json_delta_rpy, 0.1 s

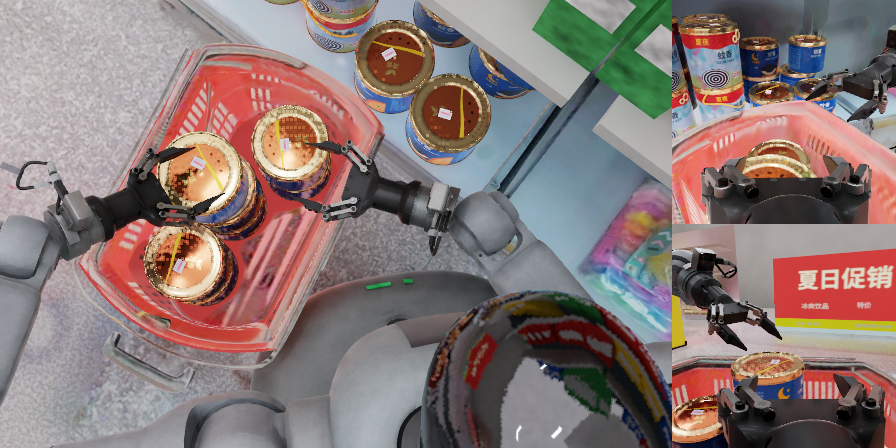R 372 141 198, 41 91 -11, 91 -41 0, 85. L 383 285 206, 40 -79 -46, -89 -45 1, 86. Camera 101 113 1327, 16 -2 -99, -11 -99 0

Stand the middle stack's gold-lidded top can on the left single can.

{"right": {"position": {"x": 1.0, "y": 16.4, "z": 0.0}, "rotation": {"roll": -1.0, "pitch": 0.4, "yaw": 1.3}, "grip": 0.87}, "left": {"position": {"x": -3.7, "y": 15.4, "z": -1.2}, "rotation": {"roll": 1.5, "pitch": 0.6, "yaw": 0.4}, "grip": 0.88}}
